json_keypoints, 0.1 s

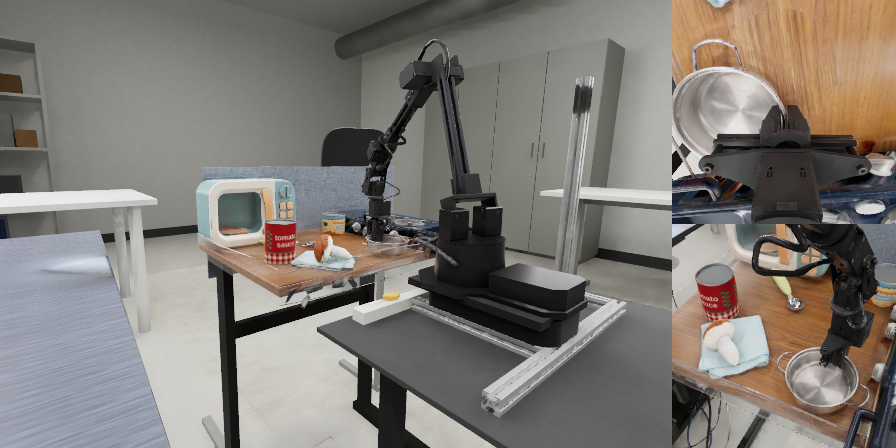R 303 -78 27, -1 0 -100, 99 -12 -1, 7. Camera -323 506 208, 79 -59 -17, -60 -80 1
{"arm": {"points": [304.3, -77.7, 146.6, 289.9, -76.1, 26.7, 316.8, -79.3, 26.5]}}

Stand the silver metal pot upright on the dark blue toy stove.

{"arm": {"points": [305.7, -84.0, 204.1, 296.2, -83.3, 84.1, 316.1, -85.6, 84.2]}}
